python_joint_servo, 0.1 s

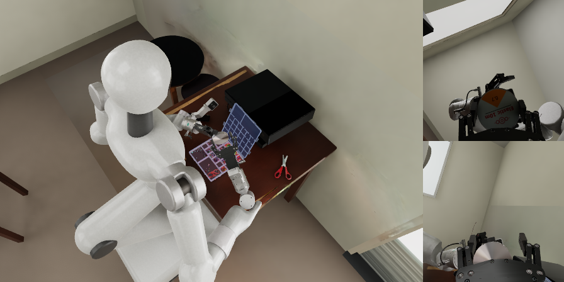R joints -19 39 -14 -104 47 -46 61, 269 -80 280, 17 87 46, 89 -34 31, 70. L joints 12 15 21 -99 -68 42 -54, 284 -43 238, 19 -89 42, -40 32 86, 66. Camera -122 -534 1284, 30 41 -86, 80 -60 0
right.servo_j([-0.333, 0.676, -0.238, -1.821, 0.816, -0.808, 1.059])
right.gripper.move(0.070)
left.servo_j([0.218, 0.257, 0.360, -1.735, -1.187, 0.740, -0.943])
left.gripper.move(0.066)

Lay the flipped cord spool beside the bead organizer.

right.servo_j([-0.404, 0.877, -0.098, -2.005, 0.869, -0.650, 0.975])
right.gripper.move(0.071)
left.gripper.move(0.051)
